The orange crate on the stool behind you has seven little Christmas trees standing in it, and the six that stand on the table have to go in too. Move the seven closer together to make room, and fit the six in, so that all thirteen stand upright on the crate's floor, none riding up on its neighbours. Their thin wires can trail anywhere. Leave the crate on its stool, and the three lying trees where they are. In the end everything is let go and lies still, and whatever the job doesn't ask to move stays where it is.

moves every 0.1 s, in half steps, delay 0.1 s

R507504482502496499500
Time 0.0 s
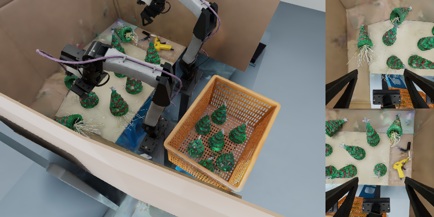C558 R479670494460590519547502588090 L424671379460590519544500590090

R515510463503490497500
R528516433503482497500
R534516413501476497500
R548522390498468496500
R556528373498462494500
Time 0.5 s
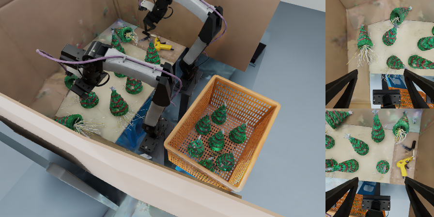C558 R483673482458590516536501593090 L424671379460590519544500590090

R570538361496452491500
R578540357498444490500
R582542367498438490500
R582542377498434490500
R577540397499432492500
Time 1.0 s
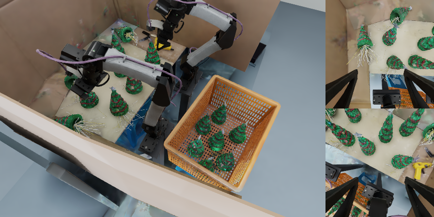C558 R496679452455589496492500600090 L424671379460590519544500590090

R573538407500430491500
R570532420501430493500
R568526425502430495500
R565520435502432495500
R565516439503432497500
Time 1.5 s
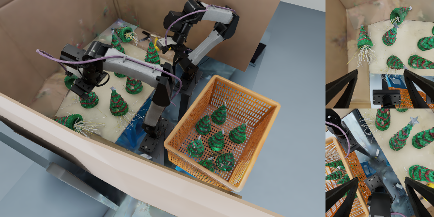C558 R508684434464590475444501583090 L424671379460590519544500590090

R564512442503434497500
R565510439502432499500
R567506434500432500500
R567504428500432500500
R577504416500432500500
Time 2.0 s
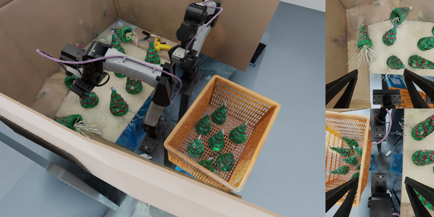C558 R525686419486591460406501535090 L424671379460590519544500590090

R587504408498432501500
R608500401496432500500
R619498396496436500500
R628494397496442500500
R632486397493446499500
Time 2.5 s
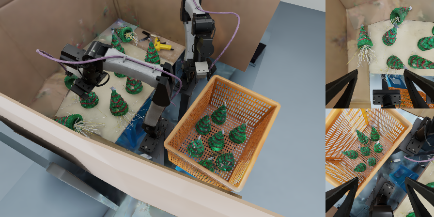C558 R548690402507593464401501483090 L424671379460590519544500590090

R626480408490456498500
R619480418489460496500
R602480434489468496500
R589482444492474497500
R569486459495480498500
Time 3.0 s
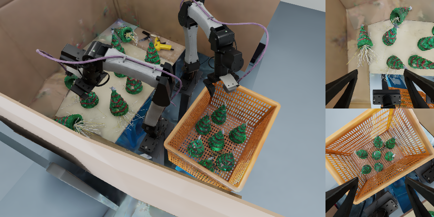C558 R570691387516593467409501458090 L424671379460590519544500590090

R555486470497484499500
R531486482497490499500
R518486490497492499500
R509486496497494497500
R510486498497496497500
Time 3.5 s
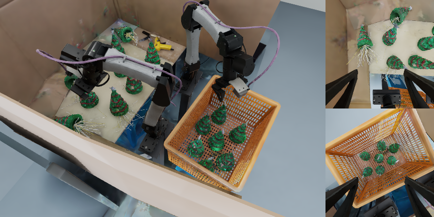C558 R576691383517593468412500453090 L424671379460590519544500590090

R508486499
R508486499
R508488499
R506492499
R504496500
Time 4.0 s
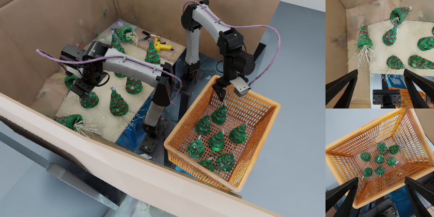C558 R577689383518593467412500452090 L424671379460590519544500590090

hold
hold
hold
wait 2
R494516492501498502500
R490532482503498503500
